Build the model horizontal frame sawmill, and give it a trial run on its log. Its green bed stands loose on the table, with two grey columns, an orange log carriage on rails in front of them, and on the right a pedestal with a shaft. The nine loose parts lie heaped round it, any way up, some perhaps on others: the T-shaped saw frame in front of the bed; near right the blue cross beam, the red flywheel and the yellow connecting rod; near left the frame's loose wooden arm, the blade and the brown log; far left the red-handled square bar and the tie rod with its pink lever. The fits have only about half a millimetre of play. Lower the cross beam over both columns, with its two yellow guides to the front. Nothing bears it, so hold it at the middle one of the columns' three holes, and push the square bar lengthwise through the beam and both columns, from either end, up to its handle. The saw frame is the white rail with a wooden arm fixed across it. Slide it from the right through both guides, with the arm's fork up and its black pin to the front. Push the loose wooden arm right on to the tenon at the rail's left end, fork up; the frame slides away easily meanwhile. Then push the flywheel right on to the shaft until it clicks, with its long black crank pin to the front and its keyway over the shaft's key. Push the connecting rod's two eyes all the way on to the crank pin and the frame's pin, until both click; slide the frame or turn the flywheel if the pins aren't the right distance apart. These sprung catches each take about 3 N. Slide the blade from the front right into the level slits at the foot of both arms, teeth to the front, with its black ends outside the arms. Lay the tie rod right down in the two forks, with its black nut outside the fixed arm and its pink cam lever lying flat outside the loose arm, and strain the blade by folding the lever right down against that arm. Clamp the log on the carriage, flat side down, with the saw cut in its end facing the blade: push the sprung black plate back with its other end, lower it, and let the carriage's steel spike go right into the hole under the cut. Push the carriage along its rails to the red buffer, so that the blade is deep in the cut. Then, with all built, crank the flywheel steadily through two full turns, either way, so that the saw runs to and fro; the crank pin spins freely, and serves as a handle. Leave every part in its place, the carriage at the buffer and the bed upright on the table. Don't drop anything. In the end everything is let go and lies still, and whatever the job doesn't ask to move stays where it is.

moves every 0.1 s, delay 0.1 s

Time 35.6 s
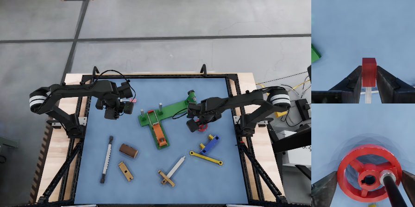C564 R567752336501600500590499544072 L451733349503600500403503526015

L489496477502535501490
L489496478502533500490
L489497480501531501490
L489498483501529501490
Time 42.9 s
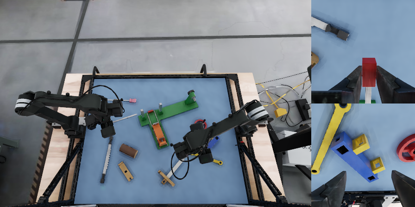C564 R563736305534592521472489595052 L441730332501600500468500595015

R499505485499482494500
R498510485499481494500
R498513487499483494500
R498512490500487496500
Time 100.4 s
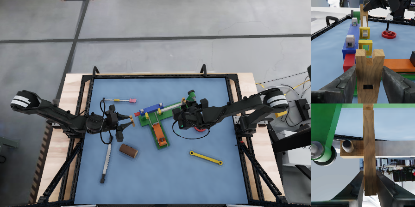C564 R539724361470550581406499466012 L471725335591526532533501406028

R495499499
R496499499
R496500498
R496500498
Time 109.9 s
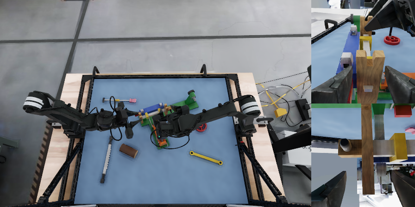C564 R515723352470550581406499466065 L483725339591525533534501406036

R500500500500500500515
hold
hold
hold
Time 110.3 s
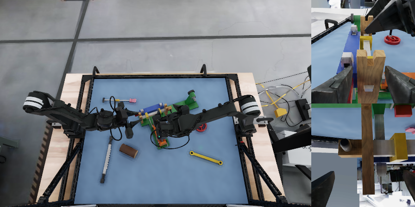C564 R515723352470550581406499466079 L483724339591525533534501406036

hold
R500500500 L499500500
R501500499 L498501499
R502498497 L494499497
R502497495 L489498496
R501497495 L488497496
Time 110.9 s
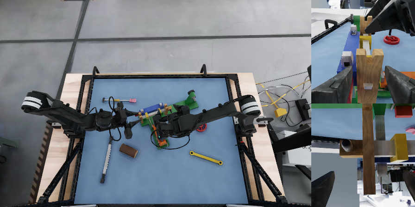C564 R516723352470550581406499466079 L481724338591525533533502406036

R502497495 L489499495499498501500
R502496494 L489500492498497501500
R502497495 L491501493498498501500
R503498495500502500500 L491501493498498501500
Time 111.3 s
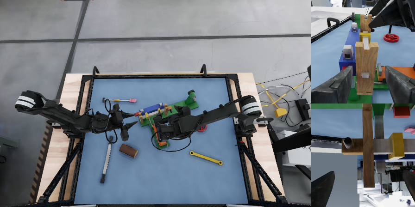C564 R516722350470550581406499466079 L477723336590526535536501407036

R504499496 L489500492498497502500
R504499497499502500500 L491500492498498502500
R503500496 L493501493498497502500
R504500496499502500500 L493503490497496502500
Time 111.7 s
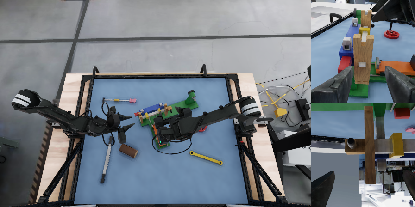C564 R518722348473551582405500468079 L473724333588529537538500408036

R504500495 L492503488496495502500
R504500496499502500500 L493503488496495502500
R504500495 L493503488496495503500
R504500495500502500500 L493504488496495503500
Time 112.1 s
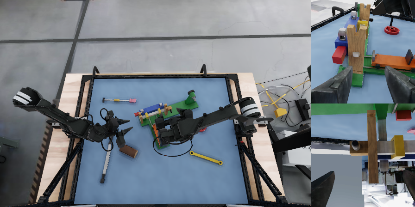C564 R520722346475552582404499471079 L470725327585534541545496411036

R505502496499503501500 L493504488496495503500
R507504497499504500500 L493504487496495503500
R505503498499503500500 L495502492498497502500
R505503497499503500500 L495503493498497502500
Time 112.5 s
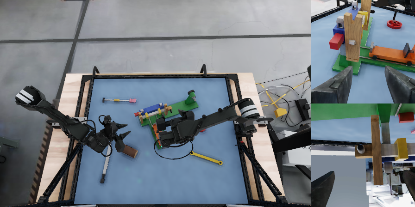C564 R522722345478552582403498475079 L468726323581539544550494414036

R507504498499504500500 L494504491498496502500
R504503498 L496502492498497501500
R505503498499503500500 L496502492497497502500
R506504497499503500500 L495504490497496503500
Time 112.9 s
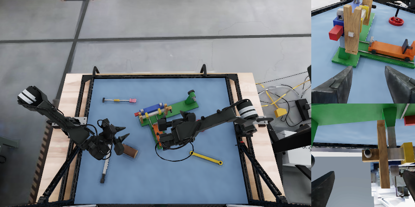C564 R524724345481553583402498479079 L466727320578542546554493416036

R504503497 L495503492498497502500
R505503497499503500500 L496502492498497501500
R506504497498504500500 L494503490497496502500
R505503498499503500500 L496502492497497501500
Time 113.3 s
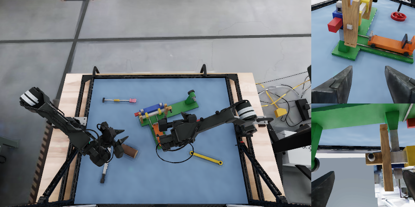C564 R527725344486554583401497485079 L464728316574546549559492420036

R505504498499503501500 L496502493497497502500
R508506497499505501500 L495503490497497503500
R506505497499504500500 L495502492498497502500
R506504497498504500500 L495503492498497502500
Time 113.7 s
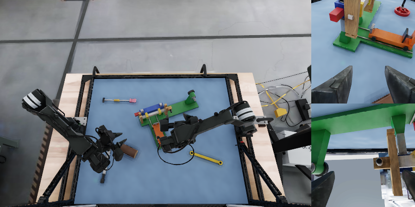C564 R529727343490555583400497491079 L462729313570550550563490423036

R507504497498504500500 L495503490497496502500
R506504497499503500500 L496502492497497501500
R506503498499503500500 L495503492498497502500
R506504498499503500500 L494504489497496503500
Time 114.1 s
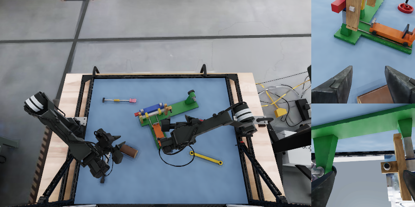C564 R531728342493557582400496495079 L461730310567553552566489426036

R506505498499504500500 L493504489496496503500
R506504498499504500500 L493504489497496503500
R506504497499504500500 L494504487497496503500
R505504498499503500500 L494503488497495502500
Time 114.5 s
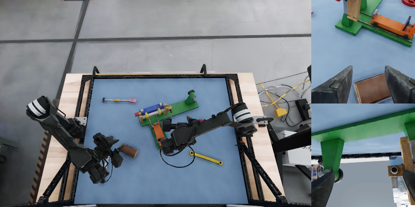C564 R533730341498558582400496500079 L458731305562558553570489430036

R506504497499503500500 L493503489497495502500
R508505497498504500500 L493504489497496503500
R506504498499503500500 L495503493497497502500
R505504498499503500500 L495503493498497502500
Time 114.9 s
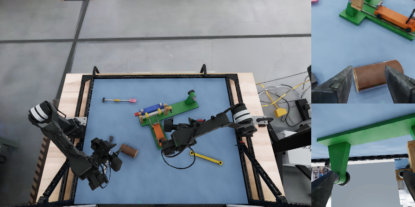C564 R536732340502559581400495506079 L455733301556562554576488436036

R507504498499504500500 L494503489497496502500
R505503498499503500500 L496502492498497502500
R505504497499503500500 L496502492497497502500
R507504497499504500500 L494503490497496503500
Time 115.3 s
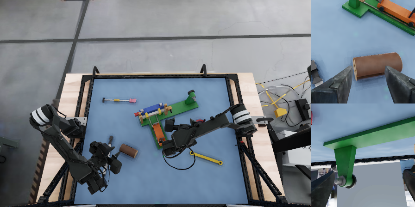C564 R538733340505560580401496510079 L454734298553565555578488439036

R505503498499503500500 L495503492498497502500
R506504498499503500500 L496503492498497501500
R508506497498504500500 L494503490497496502500
R506504498499504500500 L496502491497497502500
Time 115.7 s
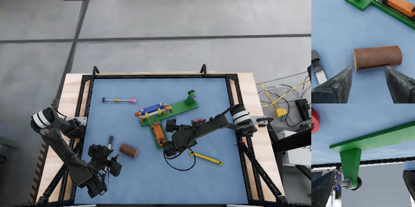C564 R540734339509561579401496514079 L452735294548568555581488443036

R506504497499504500500 L495502492498497502500
R508505497499505500500 L494503490497496502500
R506504498499503500500 L495502492498497502500
R506504498499503500500 L496503492498497502500
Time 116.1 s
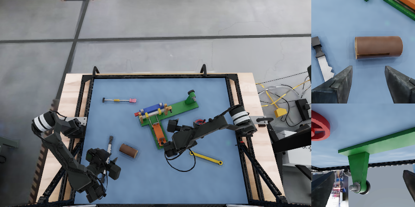C564 R544736338514562577402495521079 L450736290543572554585487449036

R508505497498504500500 L495503490497497502500
R506504497498503500500 L495503492498498502500
R505503498499503500500 L495502492498497502500
R505502498499503500500 L494503490497496503500
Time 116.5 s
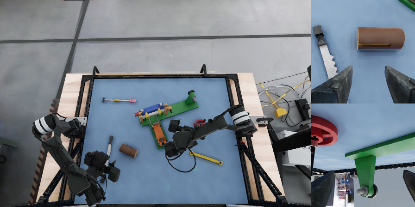C564 R546738337517564575403496525079 L448737287540574554587488452036

R506503498499503500500 L493504487496495503500
R503502498 L496503492497497501500
R503502498500502500500 L496503492498497501500
R504503498499503500500 L494503490497496503500
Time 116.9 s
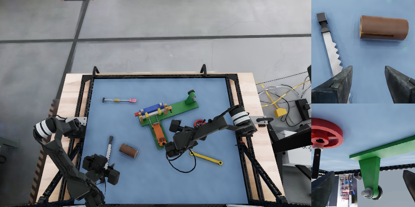C564 R547739336519564574404496528079 L446738283535578553589489457036

R506504498499503500500 L493503487496495503500
R504502499 L495502492498497502500
R504503498499503500500 L495503492498497502500
R506504497498504500500 L494504489497496502500
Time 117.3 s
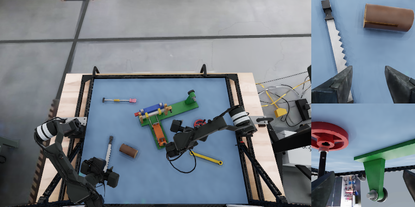C564 R549740336522565573405496532079 L444739279529581551592491462036

R505503498499503500500 L496502492498497502500
R506504498499503500500 L496502492498497502500
R507505497499504501500 L494503490497496502500
R505503498499503500500 L495503492498497502500
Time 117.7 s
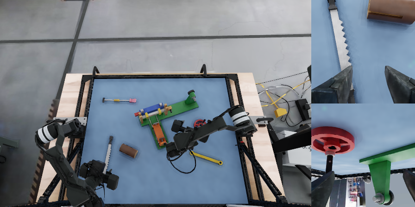C564 R552742335526566570407497537079 L442741275524584549594492467036

R506503497499503500500 L495502492497497502500
R508505497499505500500 L495503489497496502500
R506504498499504500500 L496503492498497501500
R504503498499503501500 L495502492498497502500
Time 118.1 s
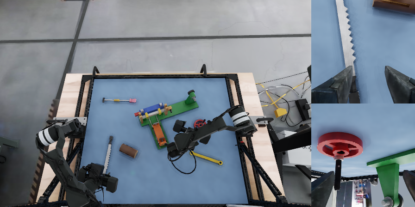C564 R554743334529567568409497542079 L440741272520586547596493472036

R505503498499502500500 L494502491497497503500
R506504497499503500500 L494503489497496503500
R504503498499503500500 L495503491498497502500
R504502498 L496502492498497501500
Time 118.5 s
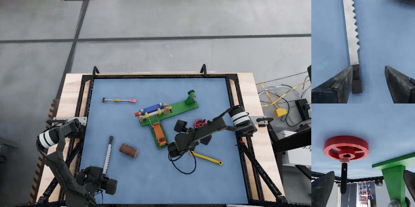C564 R556744333531568566411497545079 L438743268515588545597495476036

R504503499499502500500 L496502492498497501500
R504502499499503500500 L496502492497497501500
R503502498 L495502493498497502500
R503502498499502500500 L496502494498498502500
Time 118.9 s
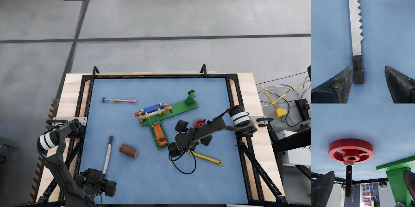C564 R558745333534569564412498548079 L437743265512590543598497481036

R503502499 L498502495
R504502499500502500500 L498502496499498501500
R503502498500502501500 L497501496
R503502498499502500500 L497501495499498501500
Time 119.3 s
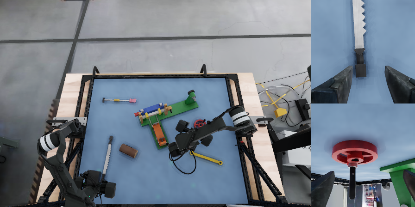C564 R559746332535569563413498550079 L436744263510590542598498483036

R504502499 L498501496499498501500
R503502499499502500500 L498501496
R503502499 L498501497499499500500
R502501499 L499501498
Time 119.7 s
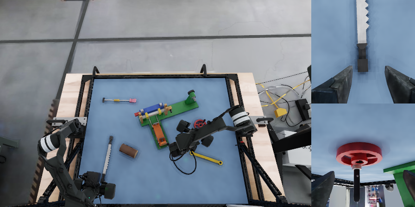C564 R560747332537570561415499552079 L435744262508591541599498485036

R502501499500501500500 L499501498499499501500
L499500498
R502501499500502500500 L499500497499499501500
R502501499 L498501497
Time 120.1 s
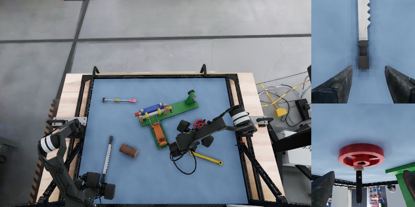C564 R561747332537570561416498553079 L435745261506592540599499486036

R502501499 L498502498499499500500
R503501500499501500500 L498501497
R503501499 L498500498499498500500
R502502499499501500500 L499500497
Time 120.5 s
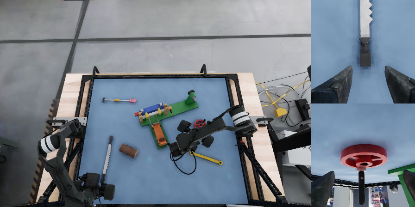C564 R562748331538570560416499555079 L434745260506592539599499487036

R502501499 L499501497
R502501499500502500500 L499501498500499501500
R501501499
hold
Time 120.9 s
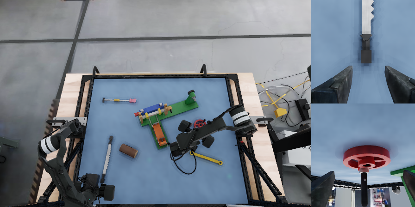C564 R562748331539571559417499556079 L433745259505592538599500488036

hold
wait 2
R502503502500499500500 L500503501500500500493
R504505505 L500507503500500500493
R505506505500498500500 L500507503500500500495
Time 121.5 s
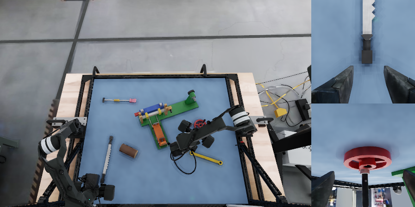C564 R563749331540571559418499557079 L433746259504592538599500489032

R504505504 L500507503
R502505504 L500507504
R502505504 L500506503
R502504504500499500500 L500505503
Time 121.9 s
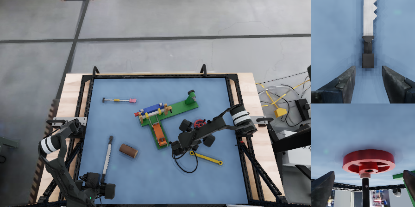C564 R564751333538571559417499555079 L433749261504592538599500489029

R503504504 L501505503
R502502502 L501504502
R501502502 L500503501
R501503502 L500503501
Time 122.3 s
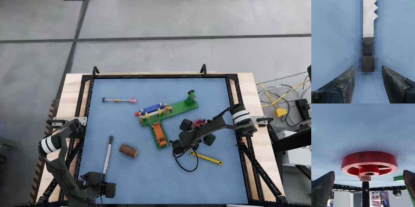C564 R565753334538571560416499555079 L433751261504592538599500489029

R502503502 L500504502
R501503503 L500503502
R501503503 L500503502
R501502502 L500503501
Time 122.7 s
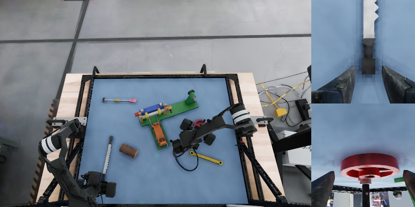C564 R566754336538571560416499555079 L433752262504592538599500489029

R501502501500499500500 L500503501
R501502502 L500503501
R501501502 L500502502
R501501501 L500502502
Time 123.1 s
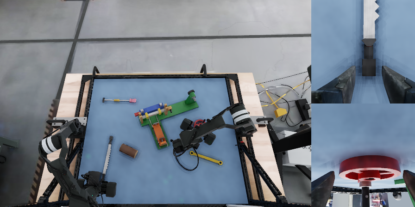C564 R566754336538571560416499554079 L433753262504592538599500489029

R501502501 L500502501
R501502502 L501502501
R501502502 L501503501
R501502502 L500503501
